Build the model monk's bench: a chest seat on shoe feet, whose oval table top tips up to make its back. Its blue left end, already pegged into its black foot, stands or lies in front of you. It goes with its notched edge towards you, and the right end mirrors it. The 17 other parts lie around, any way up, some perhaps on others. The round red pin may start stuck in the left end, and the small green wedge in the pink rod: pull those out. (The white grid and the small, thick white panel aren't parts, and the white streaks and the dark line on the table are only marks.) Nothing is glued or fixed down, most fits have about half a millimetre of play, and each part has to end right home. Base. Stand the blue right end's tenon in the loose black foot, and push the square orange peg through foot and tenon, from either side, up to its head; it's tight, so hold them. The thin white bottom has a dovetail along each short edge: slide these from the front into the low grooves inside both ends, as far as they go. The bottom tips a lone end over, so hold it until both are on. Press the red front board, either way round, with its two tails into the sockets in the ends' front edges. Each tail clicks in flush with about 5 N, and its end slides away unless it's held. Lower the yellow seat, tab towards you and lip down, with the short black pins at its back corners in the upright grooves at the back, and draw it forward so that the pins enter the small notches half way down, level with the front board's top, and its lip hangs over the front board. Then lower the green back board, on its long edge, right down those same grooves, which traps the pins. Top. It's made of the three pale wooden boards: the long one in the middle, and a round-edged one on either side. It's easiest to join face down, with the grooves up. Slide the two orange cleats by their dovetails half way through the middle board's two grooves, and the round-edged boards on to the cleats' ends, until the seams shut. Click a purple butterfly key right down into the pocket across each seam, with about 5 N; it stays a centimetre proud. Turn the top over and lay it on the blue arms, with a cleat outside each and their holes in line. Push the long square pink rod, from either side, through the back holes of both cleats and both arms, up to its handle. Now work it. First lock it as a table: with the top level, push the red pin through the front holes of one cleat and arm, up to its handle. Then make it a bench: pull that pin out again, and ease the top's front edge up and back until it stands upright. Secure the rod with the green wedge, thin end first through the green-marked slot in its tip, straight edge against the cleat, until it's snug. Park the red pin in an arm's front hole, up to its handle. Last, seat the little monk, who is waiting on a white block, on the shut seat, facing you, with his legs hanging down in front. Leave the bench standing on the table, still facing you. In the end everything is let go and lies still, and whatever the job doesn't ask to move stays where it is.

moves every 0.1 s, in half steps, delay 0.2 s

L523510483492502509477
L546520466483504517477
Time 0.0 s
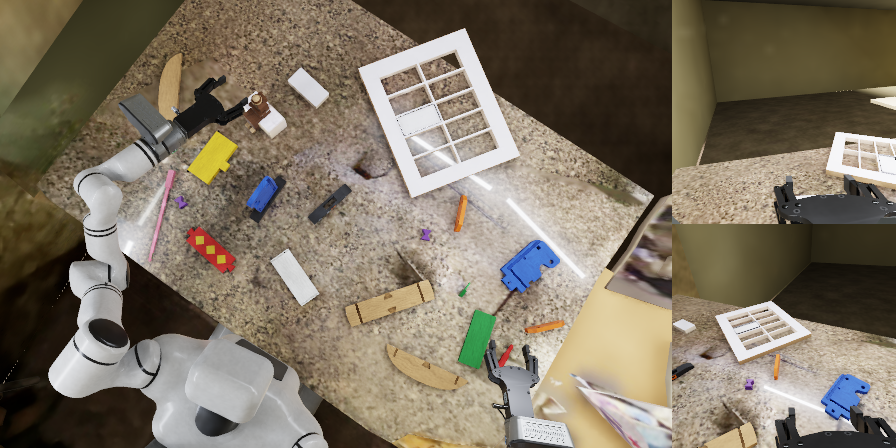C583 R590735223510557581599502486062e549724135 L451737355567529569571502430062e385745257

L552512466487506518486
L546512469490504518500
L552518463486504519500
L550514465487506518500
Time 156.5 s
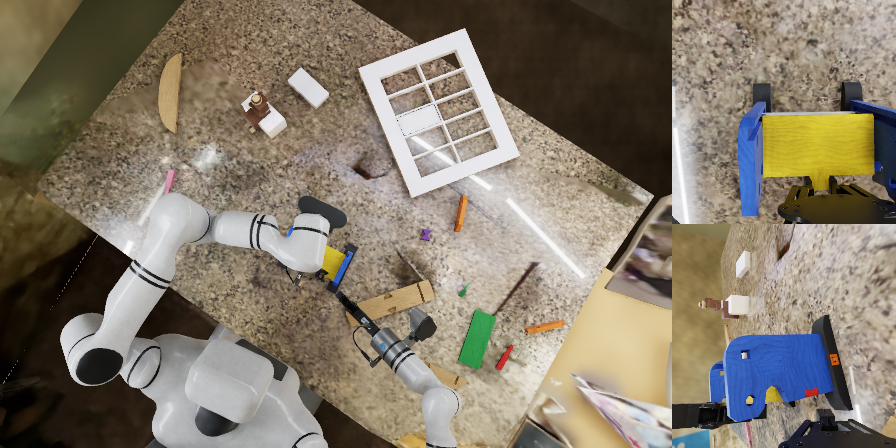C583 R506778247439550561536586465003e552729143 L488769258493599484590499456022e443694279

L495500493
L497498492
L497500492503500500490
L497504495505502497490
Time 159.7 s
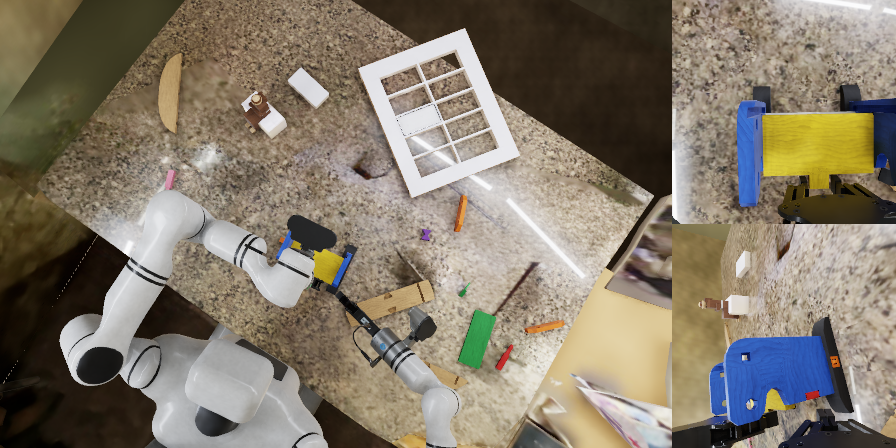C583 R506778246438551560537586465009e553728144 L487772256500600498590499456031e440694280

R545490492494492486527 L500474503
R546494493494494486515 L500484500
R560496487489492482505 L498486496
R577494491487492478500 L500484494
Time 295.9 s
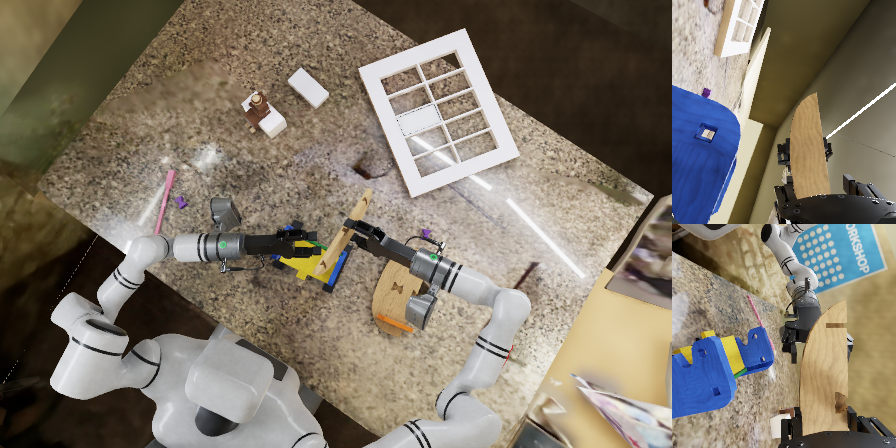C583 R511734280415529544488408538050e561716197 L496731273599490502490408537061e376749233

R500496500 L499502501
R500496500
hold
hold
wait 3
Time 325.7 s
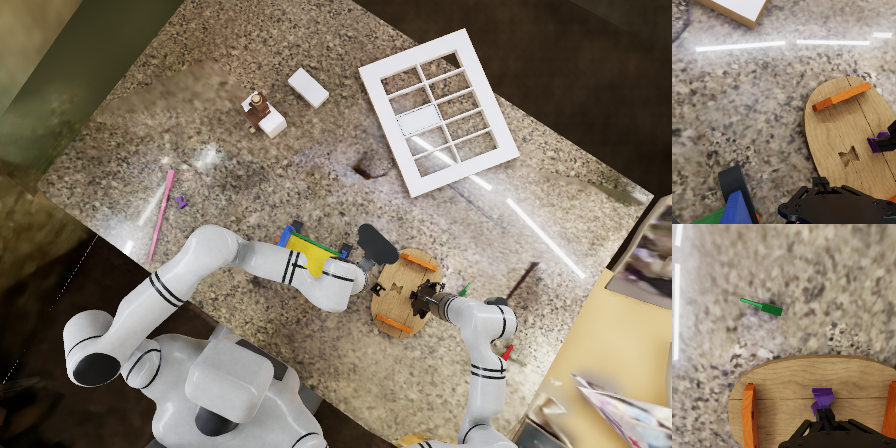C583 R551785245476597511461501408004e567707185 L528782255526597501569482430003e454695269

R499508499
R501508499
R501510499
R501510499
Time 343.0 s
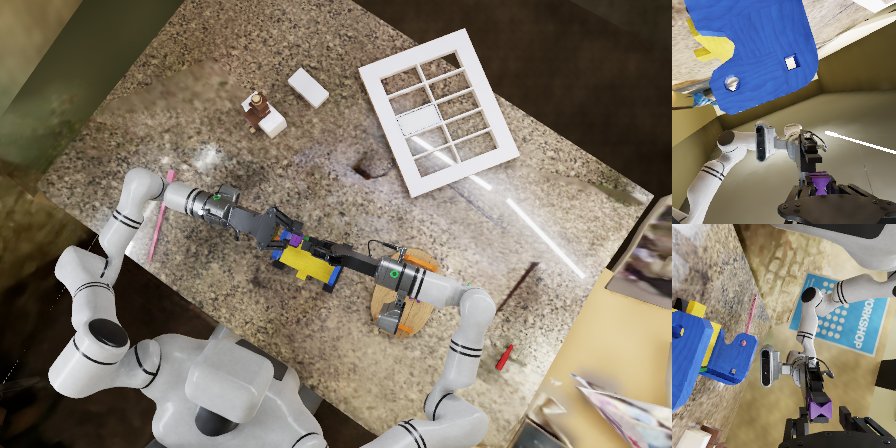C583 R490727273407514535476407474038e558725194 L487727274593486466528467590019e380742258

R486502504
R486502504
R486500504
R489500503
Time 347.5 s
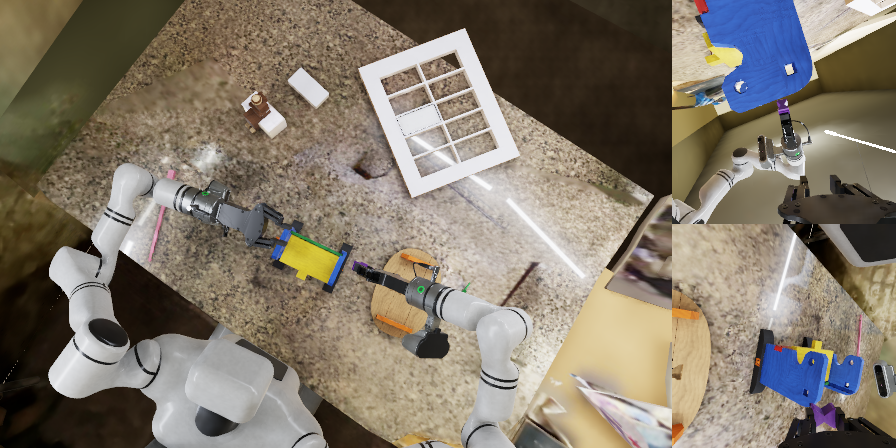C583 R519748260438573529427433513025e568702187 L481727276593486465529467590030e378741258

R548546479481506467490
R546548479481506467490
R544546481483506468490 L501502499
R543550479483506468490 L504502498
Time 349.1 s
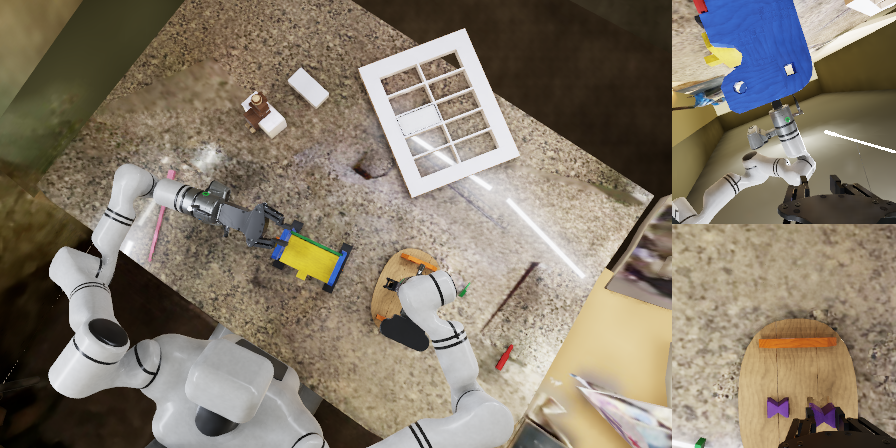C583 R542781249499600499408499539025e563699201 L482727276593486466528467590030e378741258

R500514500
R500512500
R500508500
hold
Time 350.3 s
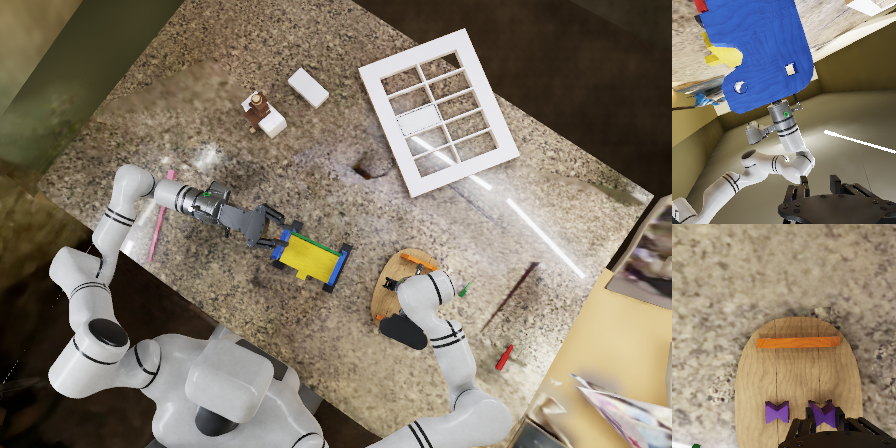C583 R542785249499600499408499540025e563701201 L482727276593486466528467590030e378741258

R500502500
R500504500
R500504500
R500504500
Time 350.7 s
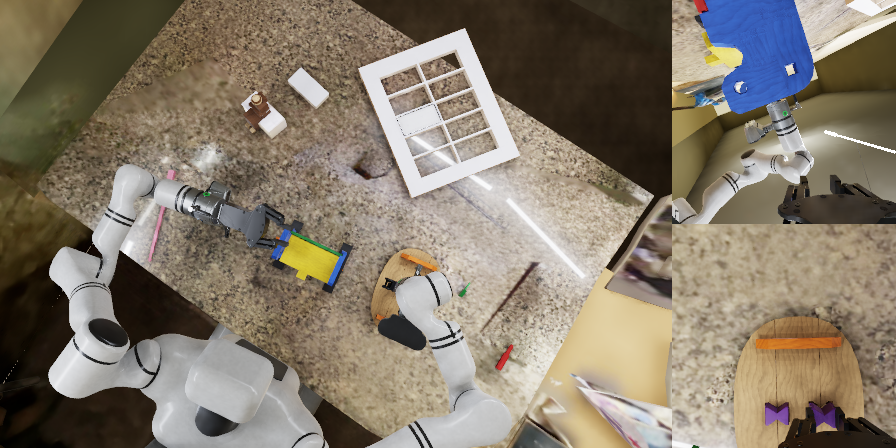C583 R542786249499600500408500540025e563701201 L482728276593486466528467590030e378741258

R500504500
R500504500
R500506500
R501506499
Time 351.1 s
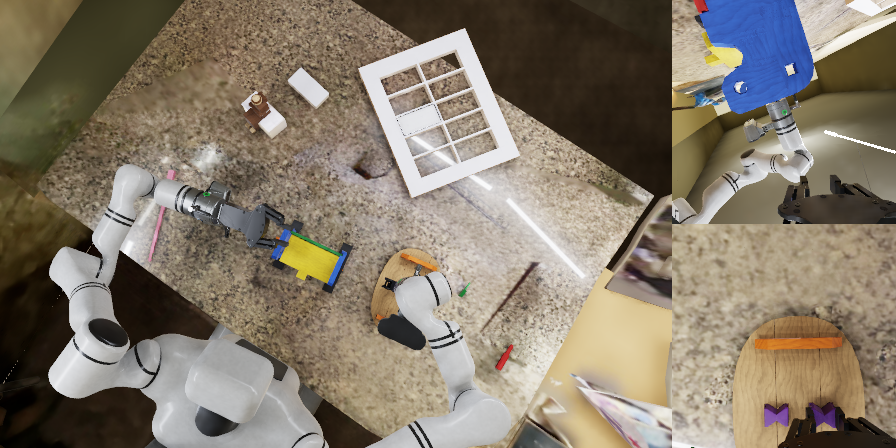C583 R542786249499600500408499539025e563702201 L482728276593486466528467590030e378741258

R501506499
R501506499
R501506499
R501506499
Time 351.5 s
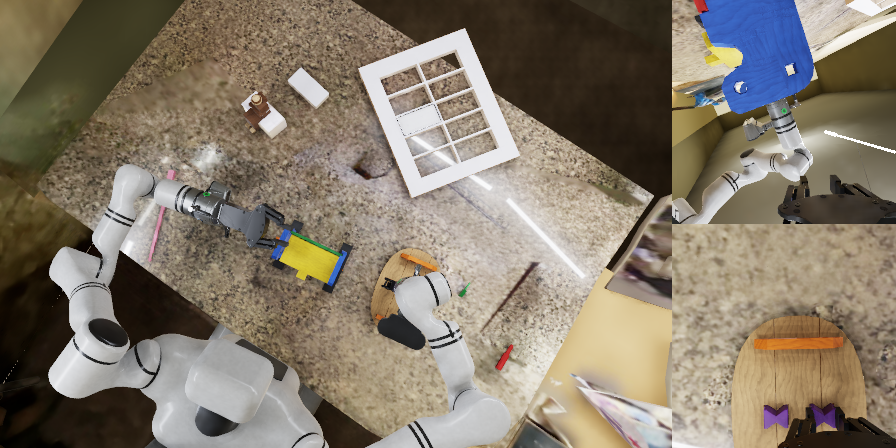C583 R542787249499600500408499540025e563702201 L482728276593486466528467590030e378741258

R500504500
R500504500
R500500500
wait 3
R500500500500500500514
R500500500500500500510
R500500500500500500508
hold
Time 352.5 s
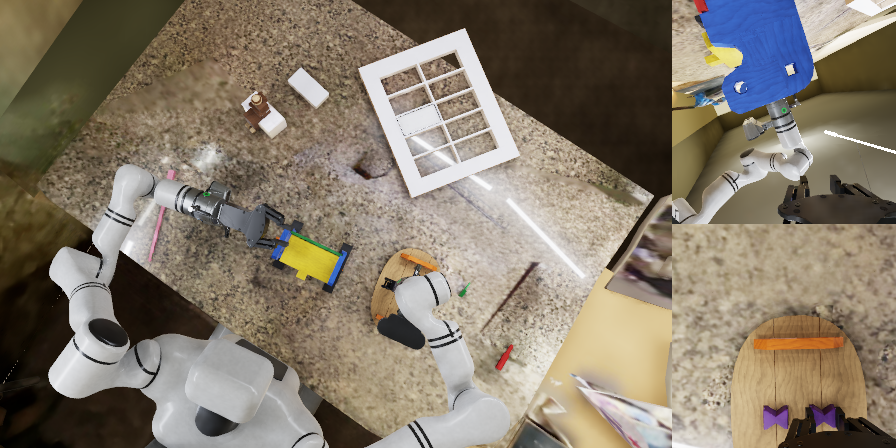C583 R542788249499600500408499540030e563702201 L482728276593486466528467590030e378741258

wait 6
R500474500
R500448500
R505450507501514499500
R509464508500530500500
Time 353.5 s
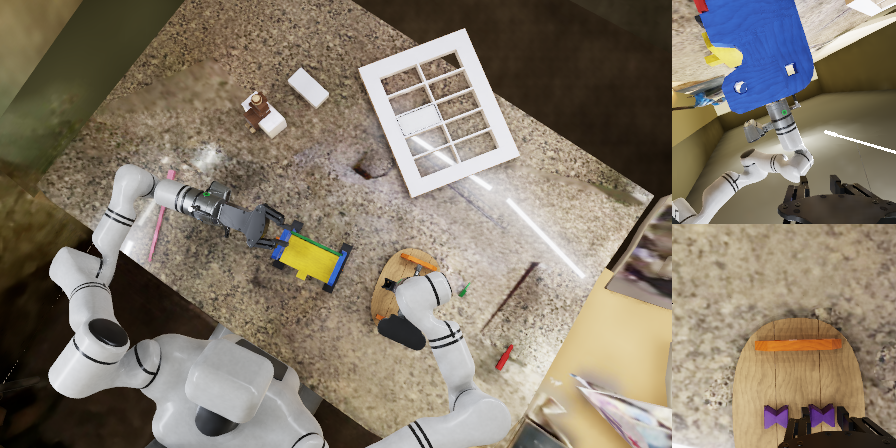C583 R542785249499600499408499540034e563701201 L482728276593486466528467590030e378741258

R509476511500536500500
R511480512500538500500
R509484514500536500500
R511486515500536500500
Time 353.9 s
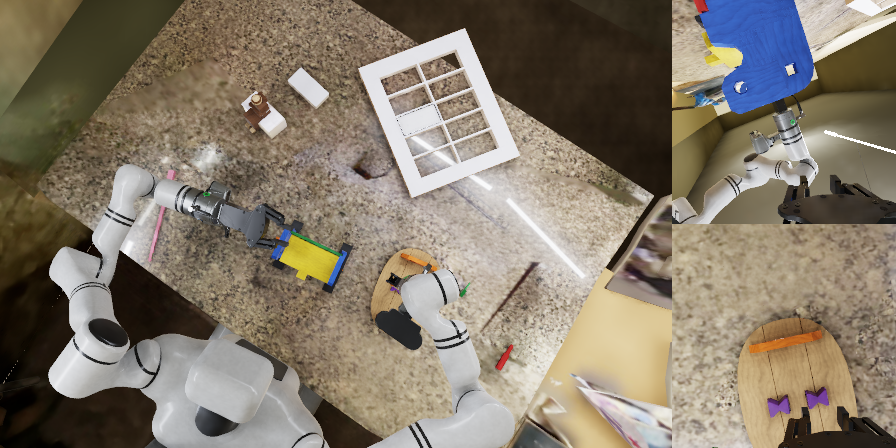C583 R543778250499600500419499559034e563697202 L482728276593486466528467590030e378741258

R512490516500538500500
R512492516500538500500
R511494515500538500500
R512496516500538500500
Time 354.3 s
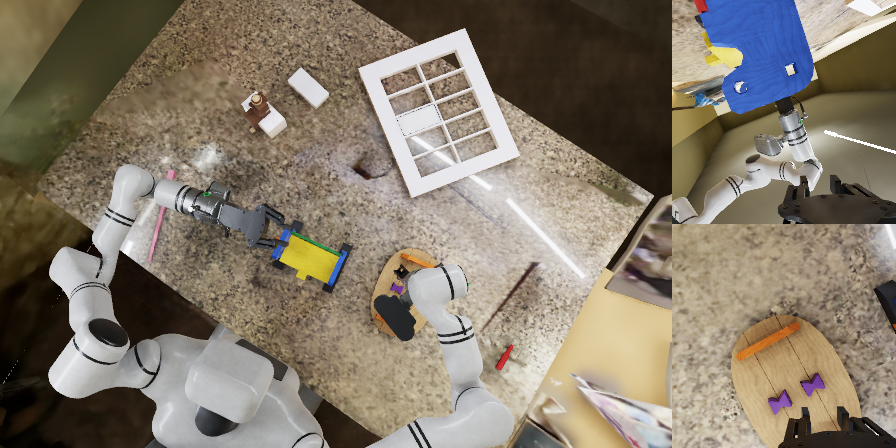C583 R546776253499600500439499579034e562696203 L482728276593486466528467590030e378741258

R511496518500536500500
R511498518499536499500
R512498516499536499500
R512498516500538500500
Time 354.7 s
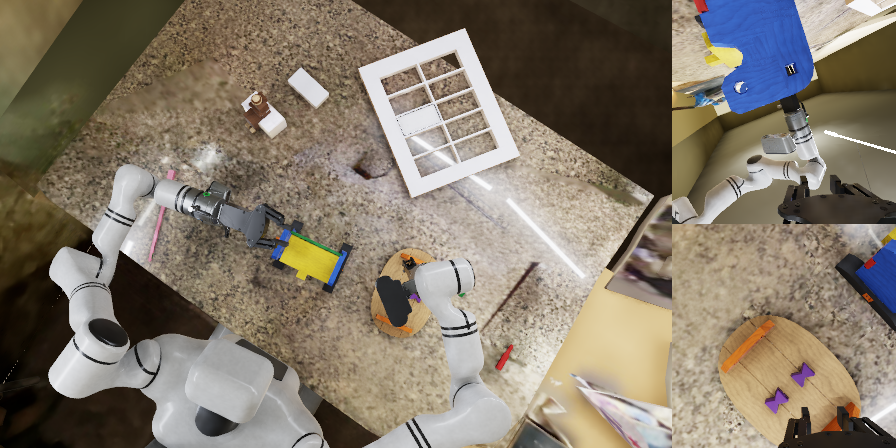C583 R548775256499600500464500593034e561696205 L482728276593486466528467590030e378741258

R512500516500538500500e492510512
R512500516500536500500e492512512
R511502515500538500500
R511500515500538500500
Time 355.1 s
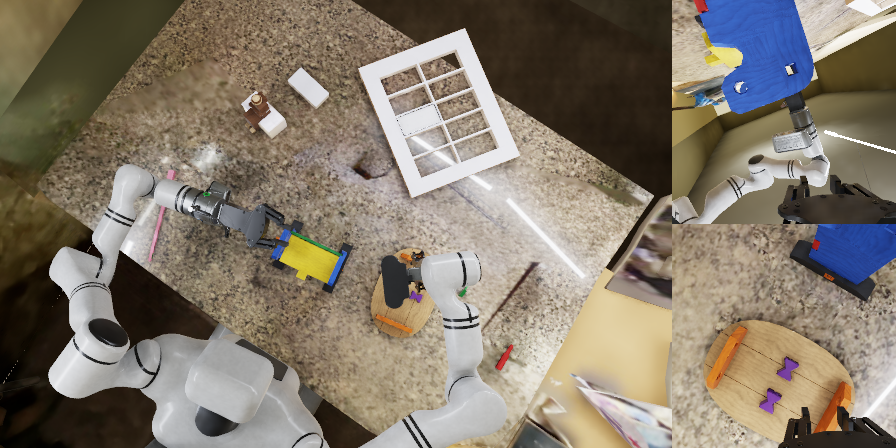C583 R551775260499600500491500600034e559696207 L482728276593486466528467590030e378741258

R505498512500520500500
R505498512501518499500
R506500511501524499500
R508500509500522500500
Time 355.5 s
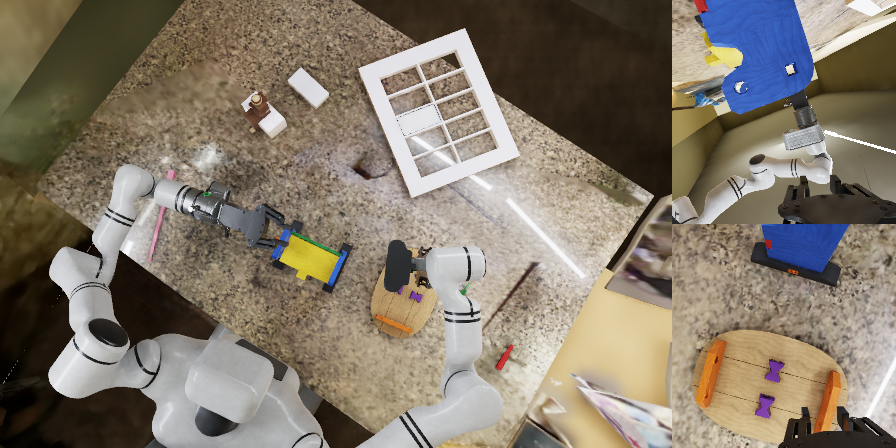C583 R553775262499600500514500599034e558697210 L482728276593486466528467590030e378741258

R506500511500522500500
R508500512500526500500
R508500512501526499500
R505500507501514499500
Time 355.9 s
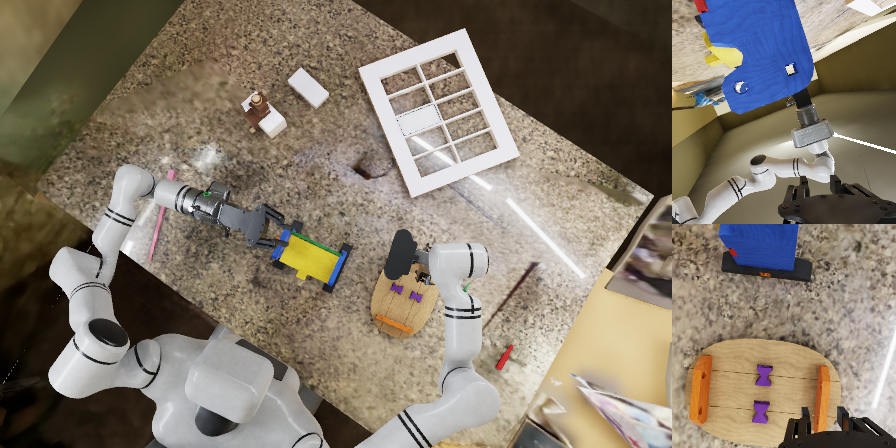C583 R555775264499600500531500595034e557697211 L482728276593486466528467590030e378741258

hold
hold
hold
R500506503500500500489
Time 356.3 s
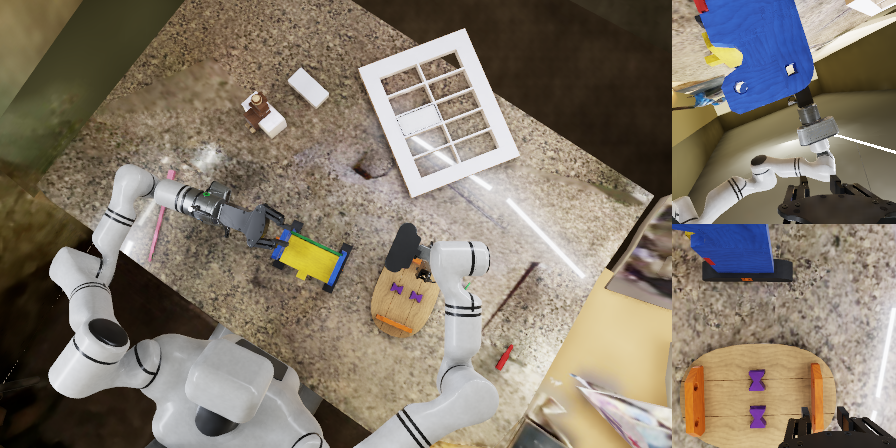C583 R556775265500600500539500592034e556697212 L482728276593486466528467590030e378741258

R500512503500500500489
R500512500500500500493
R500512500
R500514500
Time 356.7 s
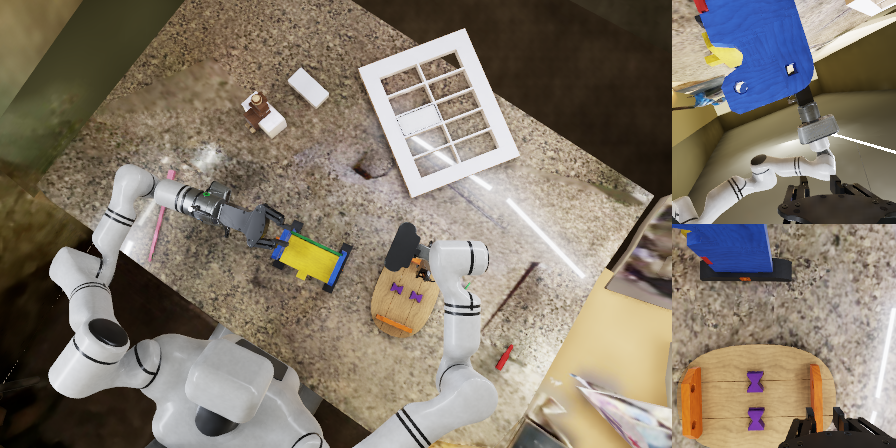C583 R556776265500600501539499592024e556697212 L482728276593486466528467590030e378741258

R499514499
R501514499
R500514500
R500514500
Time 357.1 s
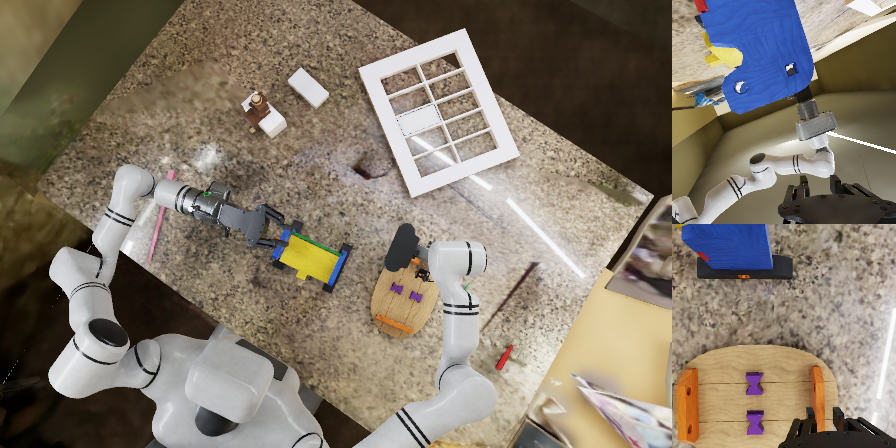C583 R556779265500600501539499592024e556698212 L482728276593486466528467590030e378741258

R500514500
R500514500
R501514499
R501514499
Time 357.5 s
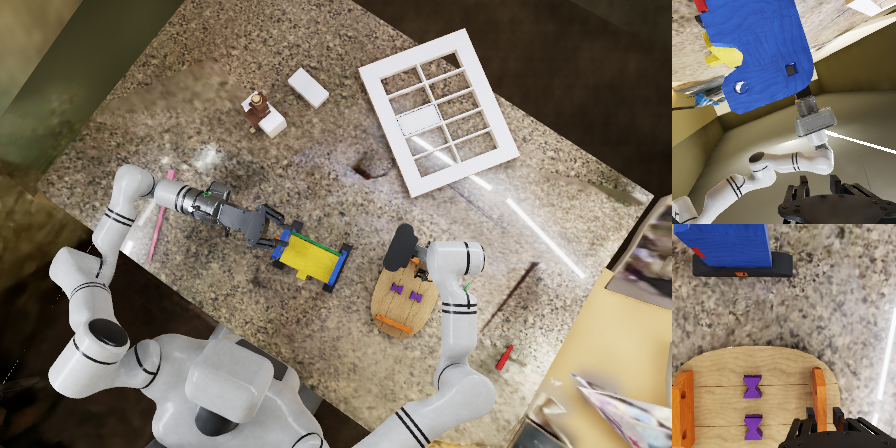C583 R556781265500600501539499592024e556700212 L482728276593486466528467590030e378741258

R501514499
R500512500
R500512500
R500514500
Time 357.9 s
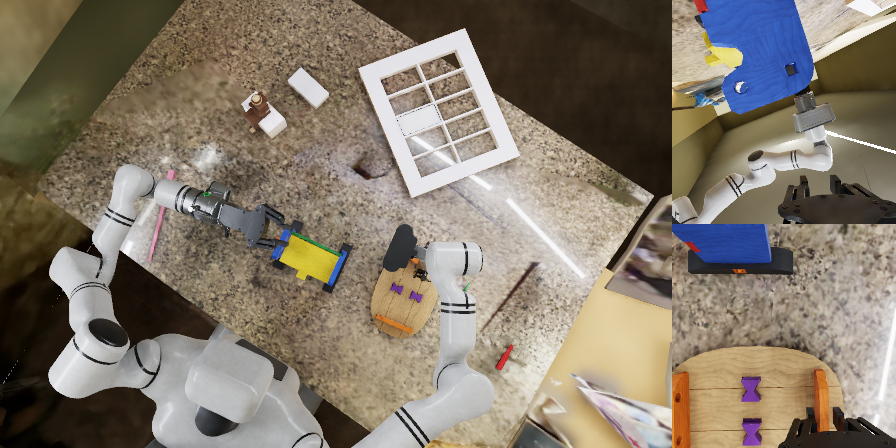C583 R556784265500600501539499592024e556701212 L482728276593486466528467590030e378741258

R501514499
R501508499
hold
hold
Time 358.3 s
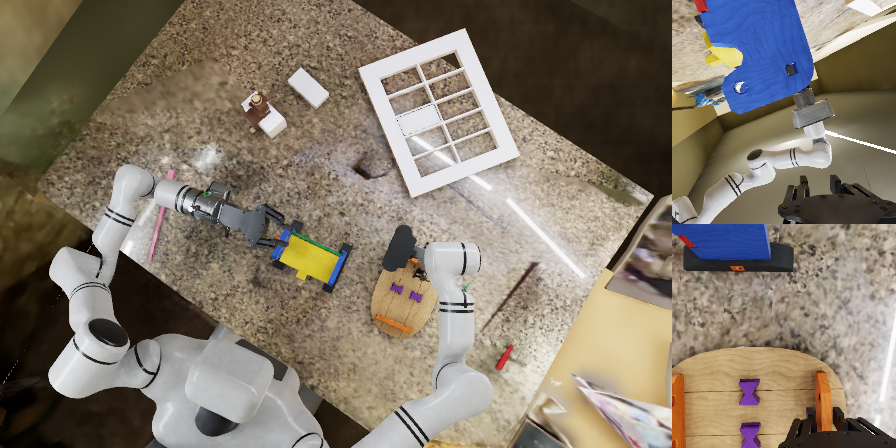C583 R556786265500600501539499592024e555702212 L482728276593486466528467590030e378741258

hold
R500500500499500499476
R500500500499500499476
R497500500500498500488
R499500499500500500491
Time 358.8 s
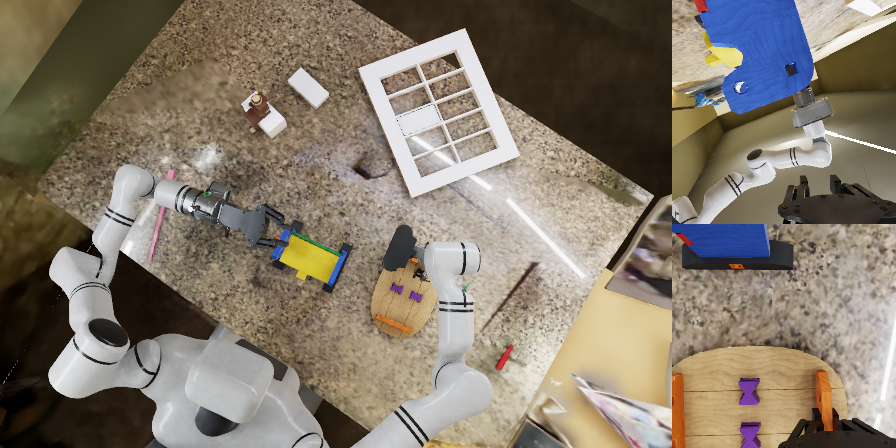C583 R556786265500600500539500592011e555703212 L482728276593486466528467590030e378741258

R500498500500500500491
R500498500500500500491
hold
hold
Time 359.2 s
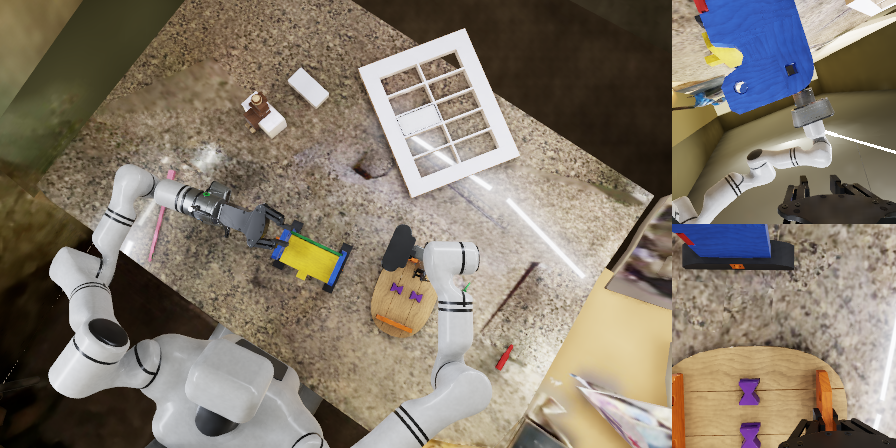C583 R556786265500600500539500592010e555702212 L482728276593486466528467590030e378741258

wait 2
R500474500 L493506510494494500494
R500448500 L487512518489486501494
R498430514509502505491 L484514521489484501500
R497428524517504508491 L485512516490488499500
R501430525519506509491 L488510516490490499500
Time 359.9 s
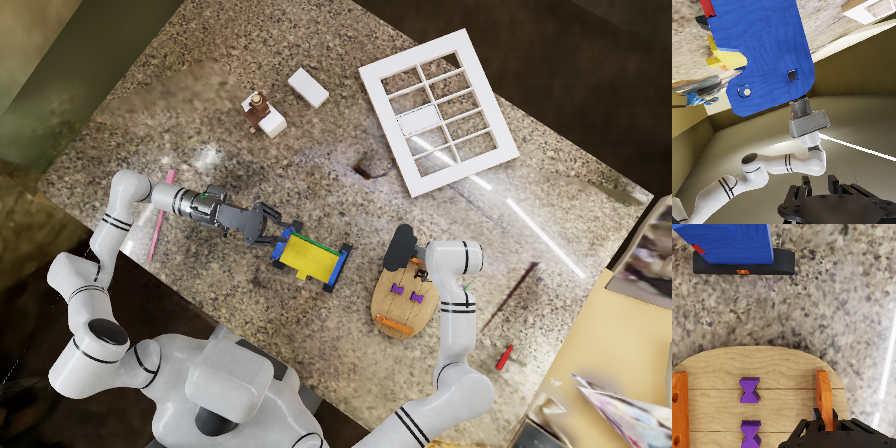C583 R555780265499600501539499592010e556699211 L480729278595485471523471593025e377742255

R500434527520506510491 L488508516489488501500
R499434531522506509491 L487508515492488500500
R498434536522506509491 L487508515492488500500
R500456524514504505491 L491506510494492500500
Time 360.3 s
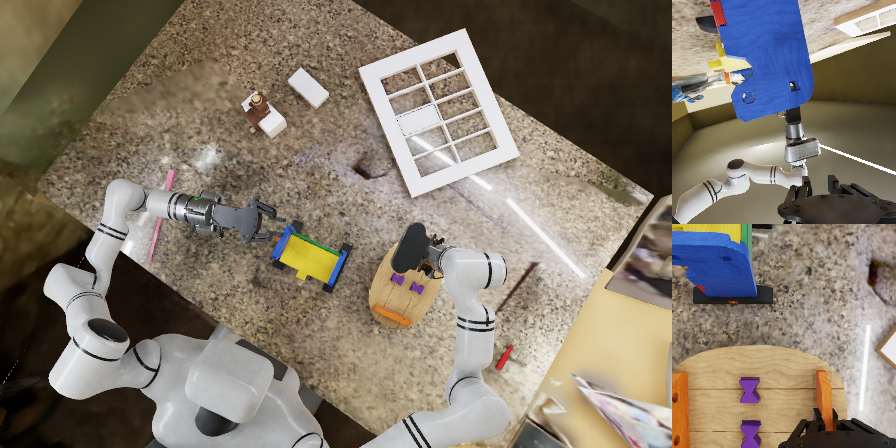C583 R555766271493599515542490590010e559694207 L478731281597483480516478596025e374743250

R497456524514504505491 L492506509494494500500
R493444532517504508491 L491508513493492499500
R491432543522506509491 L488508516492488500500
R496456529516504506491 L491506510494492500500
